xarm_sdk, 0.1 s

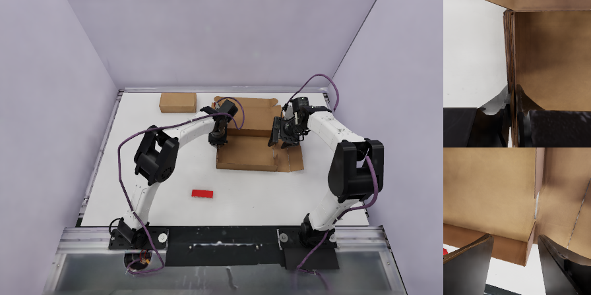R 359 -228 98, 29 26 -92, -4 -96 -29, 54. L 385 20 44, 33 -3 -94, -7 -100 1, 7. Camera -108 13 853, 51 -1 -86, 0 -100 1
right.set_servo_cartesian([359.1, -227.8, 97.6, -162.6, -15.5, -7.4])
right.set_gripper_position(501)
left.set_servo_cartesian([385.2, 20.0, 44.4, 179.6, -19.4, -4.0])
left.set_gripper_position(62)

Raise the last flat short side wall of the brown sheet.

right.set_servo_cartesian([361.3, -266.3, 125.5, -159.6, -18.7, -7.1])
right.set_gripper_position(690)
left.set_servo_cartesian([382.4, 29.0, 35.4, 181.1, -18.8, -4.0])
left.set_gripper_position(0)
